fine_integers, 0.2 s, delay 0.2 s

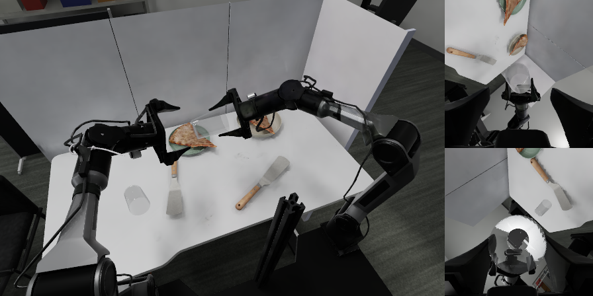R 321 -15 321, 35 81 -48, -71 -11 -70, 71. L 287 105 358, 42 -79 -45, 73 0 68, 99. Camera -201 155 822, 63 -22 -75, -33 -94 0
32085,-1477,32106,-17908,10449,1467,7132,28744,10503,35758,16891,11415,-1363,9906

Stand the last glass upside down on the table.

32117,-1606,34233,-16940,10469,1768,6480,30509,7630,35795,16454,11231,-1369,9958
